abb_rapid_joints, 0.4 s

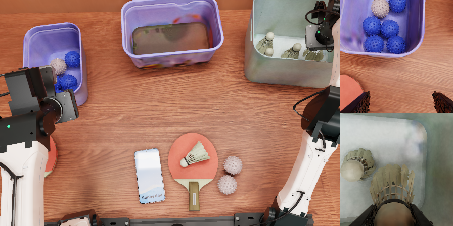R joints -16 141 141 -73 10 -14, 507 -433 134, 24 -25 -94, -11 -97 23, 26. L joints 10 69 63 -49 0 0, 310 301 218, 57 10 -82, 17 -98 0, 56. Camera 20 34 893, 35 -1 -94, -3 -100 0
T_ROB_R: MoveAbsJ [-15.7,141.2,141.0,-73.0,9.8,-14.0], vmax, fine, tool0;
T_ROB_R: g_MoveTo 25.9;
T_ROB_L: MoveAbsJ [9.8,69.2,63.1,-48.9,-0.1,-0.1], vmax, fine, tool0;
T_ROB_L: g_MoveTo 55.7;

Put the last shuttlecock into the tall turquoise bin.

T_ROB_R: MoveAbsJ [-18.1,142.1,135.9,-68.6,7.0,-14.5], vmax, fine, tool0;
T_ROB_R: g_MoveTo 20.9;
T_ROB_L: g_MoveTo 56.3;
